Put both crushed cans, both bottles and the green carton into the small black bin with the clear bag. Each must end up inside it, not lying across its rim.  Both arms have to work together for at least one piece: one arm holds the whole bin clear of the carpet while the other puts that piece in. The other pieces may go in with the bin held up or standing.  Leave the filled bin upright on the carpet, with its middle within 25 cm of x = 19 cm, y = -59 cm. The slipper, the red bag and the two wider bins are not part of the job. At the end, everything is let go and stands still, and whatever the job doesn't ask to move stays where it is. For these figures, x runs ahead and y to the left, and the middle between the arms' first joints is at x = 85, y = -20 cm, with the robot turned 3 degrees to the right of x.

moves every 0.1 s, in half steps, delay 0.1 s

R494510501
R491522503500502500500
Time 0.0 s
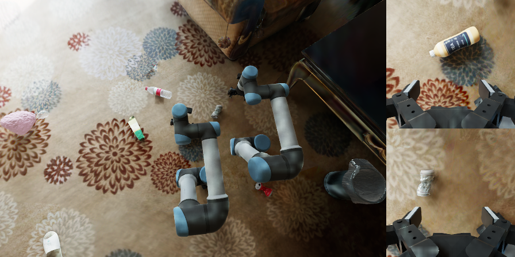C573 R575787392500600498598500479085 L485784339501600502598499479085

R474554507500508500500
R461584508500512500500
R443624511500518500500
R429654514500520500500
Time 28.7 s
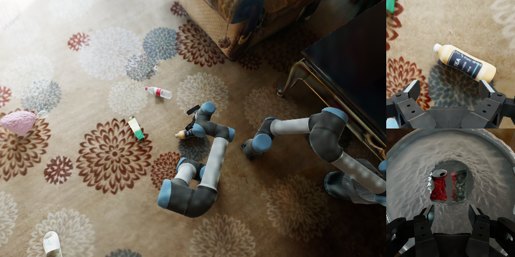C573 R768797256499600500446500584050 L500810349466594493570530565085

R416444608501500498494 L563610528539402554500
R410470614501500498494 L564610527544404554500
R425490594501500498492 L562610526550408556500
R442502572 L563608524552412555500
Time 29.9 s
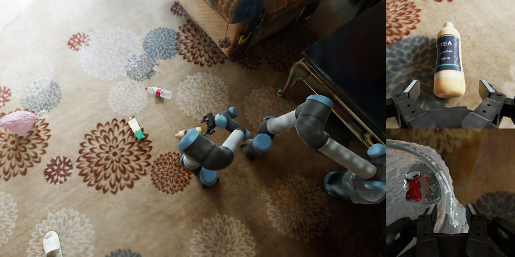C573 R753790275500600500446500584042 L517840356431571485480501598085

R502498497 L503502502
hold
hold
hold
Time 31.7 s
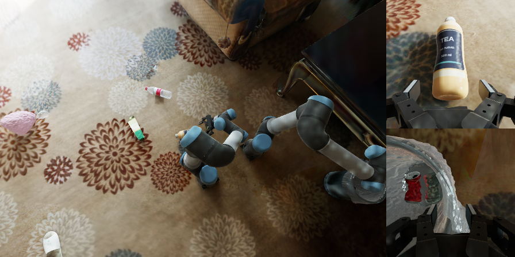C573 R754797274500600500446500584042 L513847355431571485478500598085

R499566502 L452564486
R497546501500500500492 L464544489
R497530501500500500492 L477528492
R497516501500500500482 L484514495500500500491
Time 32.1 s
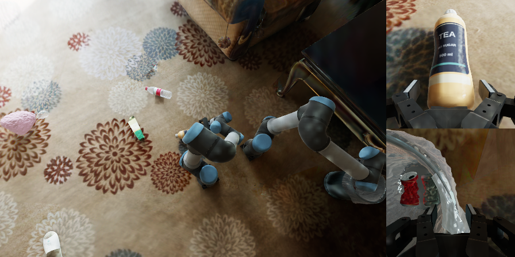C573 R754804274500600500446500584042 L508855353431571485478500598085

R499510502500500500482 L491506496500500500491
R499504502500500500465 L492502497500500500460
R499500502499500502466 L495498497500500500460
R499498502499500502475 L497496498500500500460
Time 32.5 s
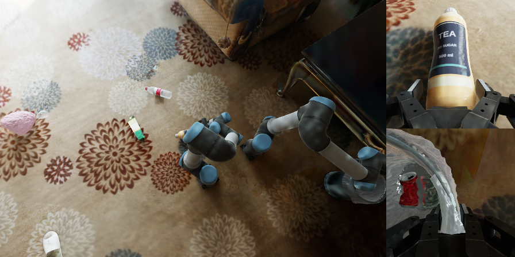C573 R754806274500600500446500584025 L507856353431571485479500598076

R499496502500500500476 L498496499500500500460
R499496502500500500488 L500496500500500500460
R501496503500500500494 L500496500502500501460
R501496503500500500494 L500496500502500501460
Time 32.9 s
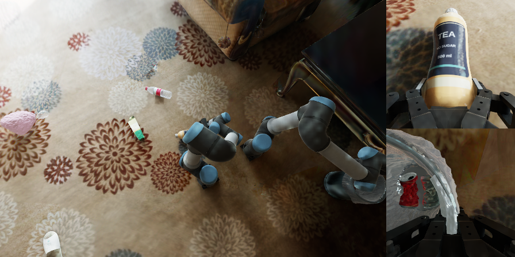C573 R754806274500600500446500584006 L507856353431571485479500598061

R501496503500500500494 L500496500502500501460
R501496503
R501496503
R501496503
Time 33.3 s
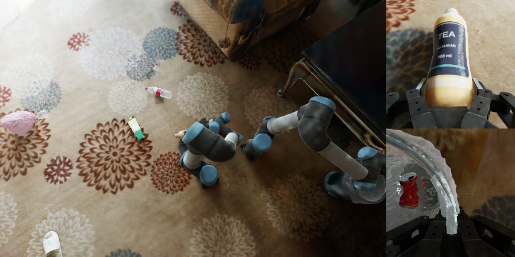C573 R753806274500600500446500584007 L506856353431571485479500598061

hold
R500484500 L500486500
R500472500 L500472500
R479460491500502500494 L507432497
R460452484497504501494 L512396496502498497490
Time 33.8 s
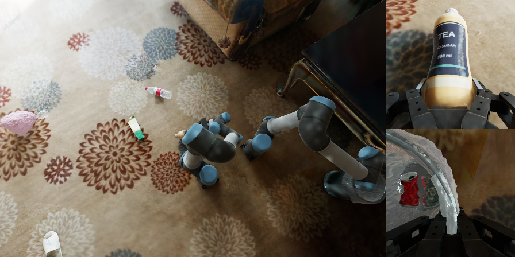C573 R753805274500600500446500584006 L506854352431571485479500598061

R427450472493512503494 L532356483509496489490
R398452463488518504494 L552326471514494483490
R373462457482526505494 L572310458521494475490
R358470454478532508494 L587302446525492469490
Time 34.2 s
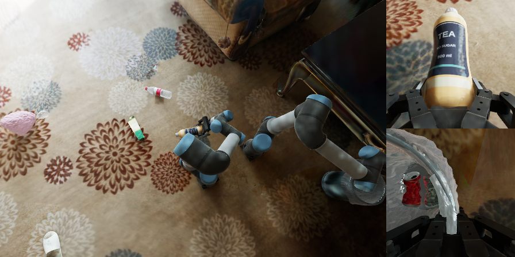C573 R746799272498600498449501586006 L509839351433573486477498597061

R348480455476536508494 L597298439527490465490
R346486455474540507494 L601298432528490461490
R343492456475542505494 L606300428526490460490
R343498456473542504494 L608300424525490457490
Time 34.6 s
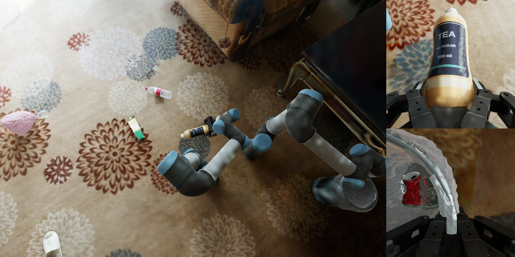C573 R729796267494599490462507592006 L521815344444582493473490596061

R343500456475542503494 L611304419524490459490
R343504456476542501494 L615308414523488460490
R343506456476542501494 L618316405521486464490
R343506456477542499494 L624324396518486464490
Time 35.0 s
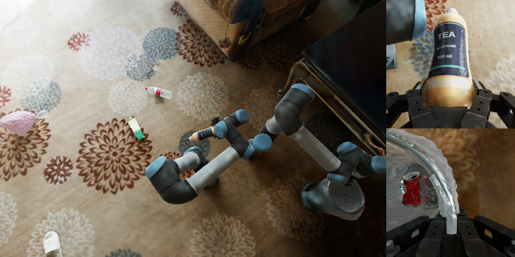C573 R710796262490598481478516596006 L534792335459591500467485593061

R342508458478542498494 L629336385517484470490
R342508458478542498494 L631346378515484474490
R342508460476544497494 L635358368512482477490
R342508460474544495494 L638366363511482479490
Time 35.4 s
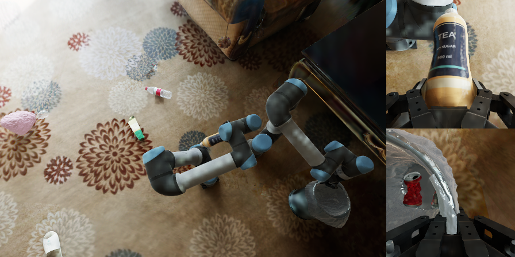C573 R692796257487596475495525597006 L550772322470595505459483590061

R342508460473546494494 L641376355510480480490
R341506462470546495494 L641382351512478482490
R341506462470546495494 L643390345512478482490
R341506462468548494494 L643394340513476480490
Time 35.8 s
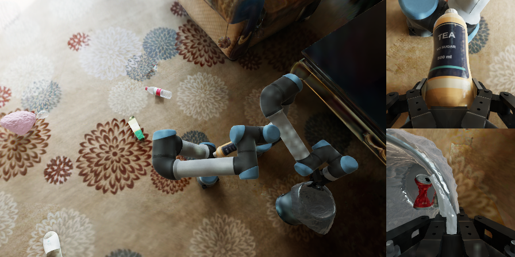C573 R673797253483593467513535593006 L566757306478597508451482585061

R349506465469546492494 L645400337512476477490
R357504467472544492494 L649406334513474475490
R385504476477536492494 L657414334513472475490
R410502480483528494494 L663422336513472473490
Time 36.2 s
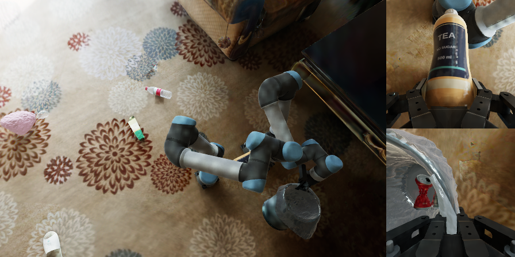C573 R655798249479589460531545584006 L584745287486598512441482578060

R439502487488518497494 L676434342514470471490
R463502491492510497494 L684446347512468470490
R480502494494506498494 L695460357512466470490
R489500495 L703472366511464469490
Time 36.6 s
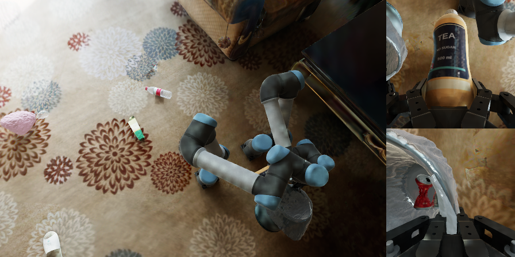C573 R647798247477588457539548578006 L604737269495598517430485569060

R495500497 L706486376511464469490
R495500497 L710496385512464467490
L693506400511468469490
L674512415510470470490
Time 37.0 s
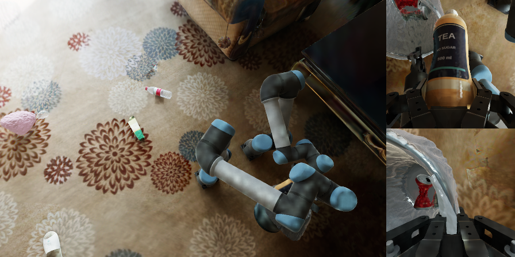C573 R646798247477587456540549577006 L628735254505597522419491557060

L636514433508478477490
L603512450506482483490
L568510468505488489490
L542506479502494494490
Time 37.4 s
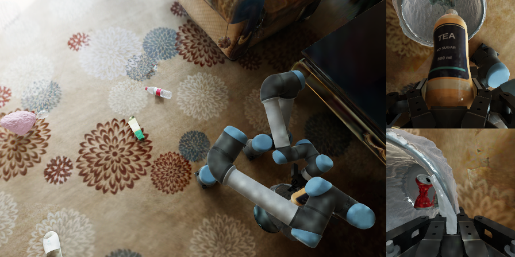C573 R645798247477587456541550577006 L645736246512596526412498548060

L525504487
L514502493
L509500494
L508500495
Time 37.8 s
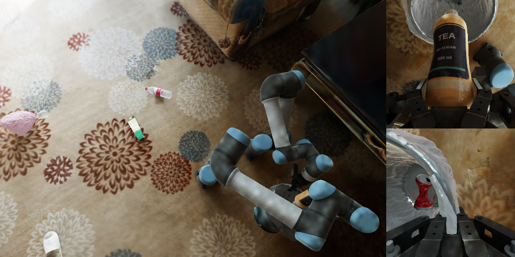C573 R645798247477587456541550577006 L648737244514595527412499547060

L507500497
L504500498
hold
hold
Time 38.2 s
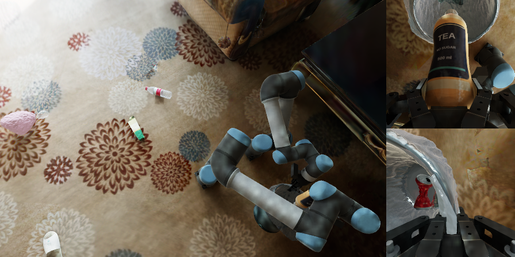C573 R645798247477587456541549577006 L649737243514595527412500547060

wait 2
L498512496
L495526490
L490560475503500499490
L484588461
L479614451
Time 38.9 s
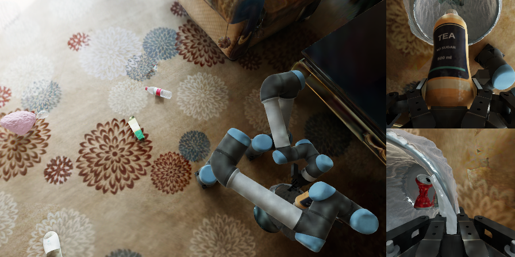C573 R646798247477587456540549577006 L649740242514595527412500547060

L476630444504500498490
L475638446
L475640446505500496490
L477638454
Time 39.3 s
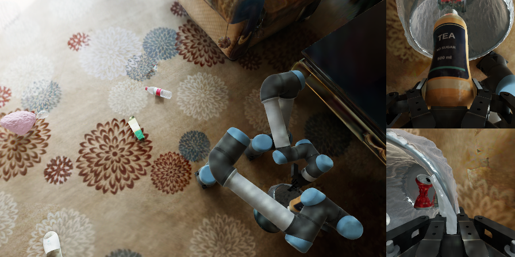C573 R646798247477587456540549577006 L647754236514595528411499547060

L478634460
L483624470504500498490
L485614479
L490602489
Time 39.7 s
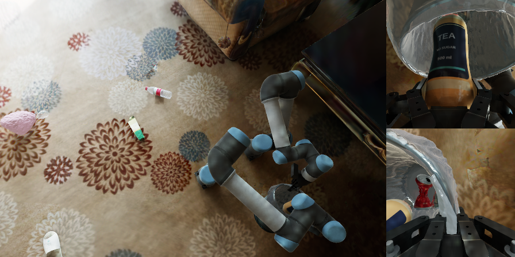C573 R646798247477587456540549577006 L645770231515594530411500547060

L495590497504500498490
L498574503
L500562507
L500544507
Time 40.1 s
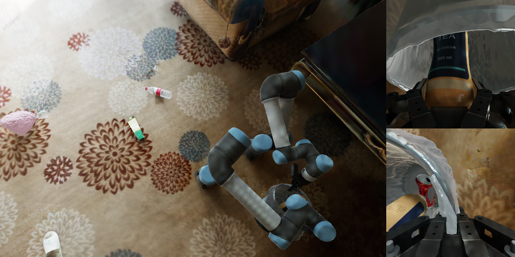C573 R646798247477587456540549577006 L644781230516594531411500546060

L500530507
L500518504503500499517
L500510504502500501517
L498506503502500501517
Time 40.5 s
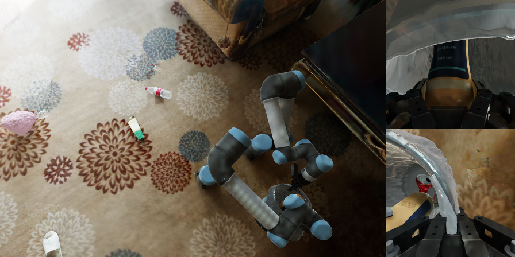C573 R646798247477587456540549577006 L645785230517594531411500546060

L498506503502500501517
L498504503500500500514
L498504503
hold
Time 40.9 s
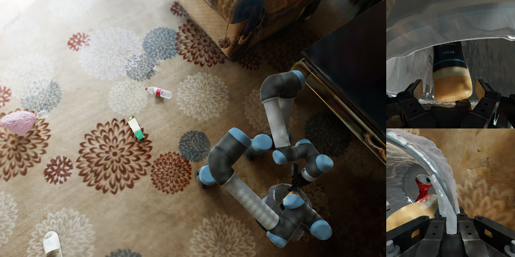C573 R646798247477587456541550577006 L644785230516593532411500546077

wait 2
L500496500
L501496498
L501496498
hold
L498484496
L497472493
L493436486
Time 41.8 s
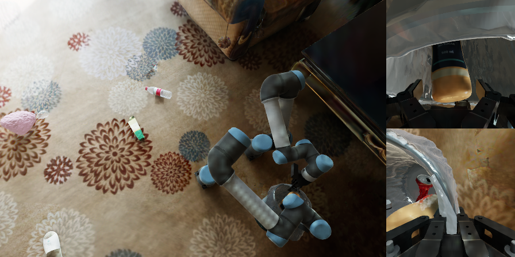C573 R646798247477587456541550577006 L644785231516593531411500546077

L489406476
L486386474
L482378472
L464396493501504506500
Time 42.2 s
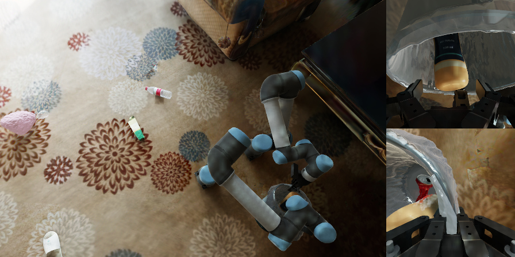C573 R646798247477587456541550577006 L643776229517593532411500546077

L446416513501508510500
L413450551501516517500
L387476584502522523500
L364504612500528529500
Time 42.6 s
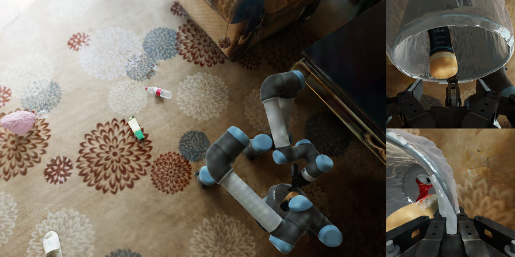C573 R646798247477587456541550577006 L637765230514594531413497549077

L351526632501532532500
L344542647500534533500
L344552654499534535500
L345560659497532534500
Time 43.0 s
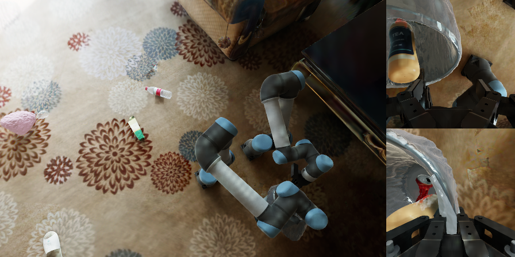C573 R646798247477587456541550577006 L621767245507595530421487560077

L347564663497532534500
L349566664496530533500
L352566667496530533500
L354568668494530532500
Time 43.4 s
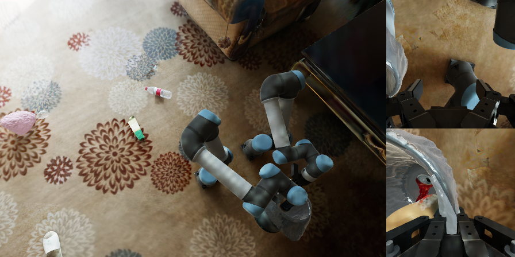C573 R646798247477587456541550577006 L603774265498596529432477570077

L357568670494528532500
L360568669492528531500
L362568670492526531500
L364570671492524531500
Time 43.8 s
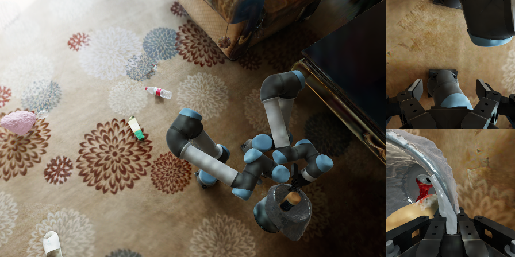C573 R646798247477587456541550577006 L586781286489596527444471578077

L365570670492524531500
L365570670492522531500
L366568668492520531500
L367568666493520529500
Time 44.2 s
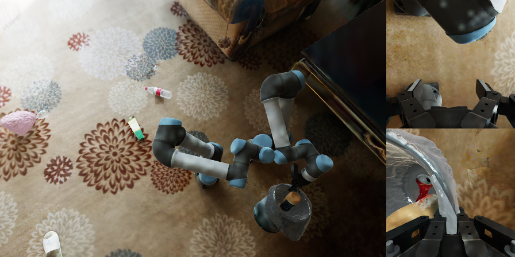C573 R646798247477587456541550577006 L570789306480595526456468584077

L365566665492520528500
L365566665492520528504
L363568664492518528500
L361568665490518530505
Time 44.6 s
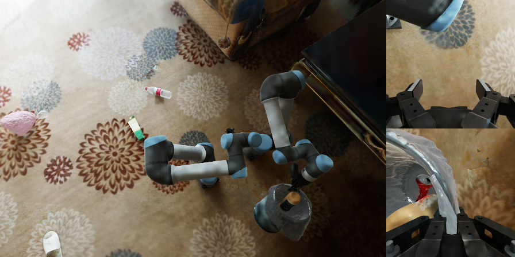C573 R646798247477587456541550577006 L555797326472593525467466588077

L357568663490518530505
L355568663489518528500
L350568663488520530500
L348568662486520529500
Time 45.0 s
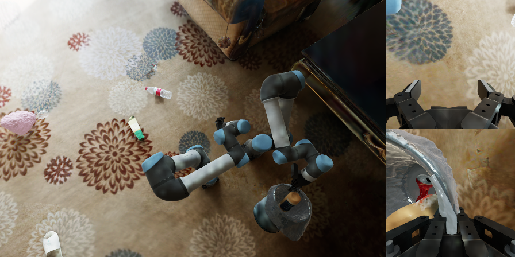C573 R646798247477587456541550577006 L539804346463590524478466591082

L345568659486520529500
L343568658484520528500
L340568656484522528500
L340570656483522527500
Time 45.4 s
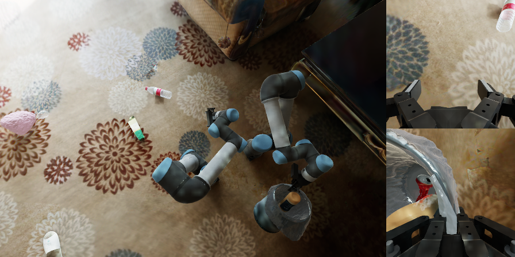C573 R646798247477587456541550577006 L521812366455586523489469595082

L340568656483522527500
L341568655481522526500
L339568653480522528500
L339570653480522528500
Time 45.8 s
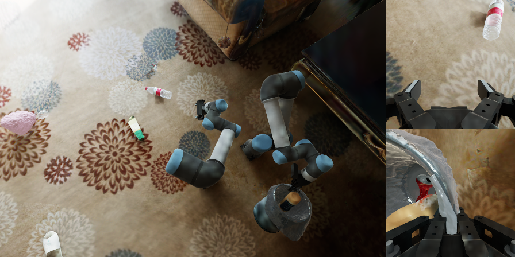C573 R646798247477587456541550577006 L503820385448583522501475597082

L339572653480522528500
L339572653479524525500
L339574653479524525500
L342572650479522525500
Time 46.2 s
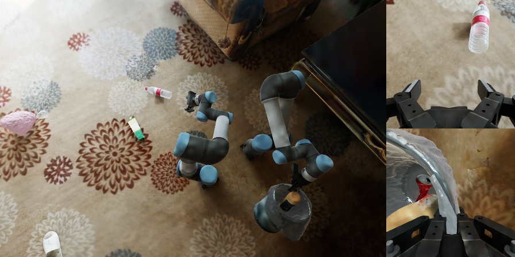C573 R646798247477587456541550577006 L484828403441578521513484598082

L345572648479522525500
L361566632481520521500
L376560615483518520500
L405548589487514516500
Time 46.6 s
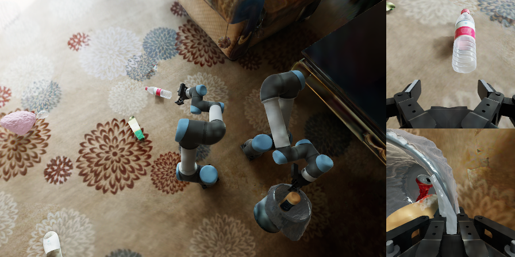C573 R646798247477587456541550577006 L466835421436574520523494597082

L428538568491510511500
L454526542495506508500
L472518525497504505500
L486512515
